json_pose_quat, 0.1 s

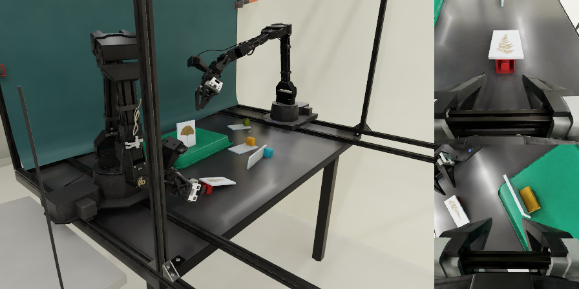R 69 53 194, -1 68 -73, 84 -39 -38, 45. L -153 315 42, -3 -90 -44, -100 4 -1, 53. Camera -745 899 493, 61 -71 -36, -76 -65 0
{"right": {"position": [0.069, 0.053, 0.194], "rotation": [0.323, -0.817, -0.445, -0.172], "gripper": 0.045}, "left": {"position": [-0.153, 0.315, 0.042], "rotation": [0.378, 0.588, -0.614, 0.367], "gripper": 0.053}}

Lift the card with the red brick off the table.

{"right": {"position": [0.068, 0.054, 0.202], "rotation": [0.329, -0.814, -0.445, -0.176]}, "left": {"position": [-0.149, 0.313, 0.043], "rotation": [0.378, 0.586, -0.612, 0.373]}}
